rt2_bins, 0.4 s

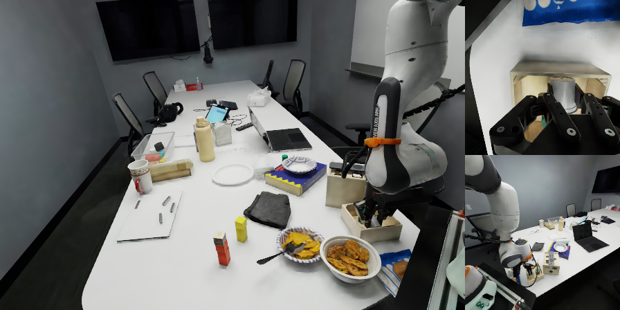R 253 -155 47, 0 -1 -100, 67 74 0, 35. Camera 109 562 630, 66 -62 -43, -72 -69 -10

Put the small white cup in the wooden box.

0 128 128 128 128 129 127 110
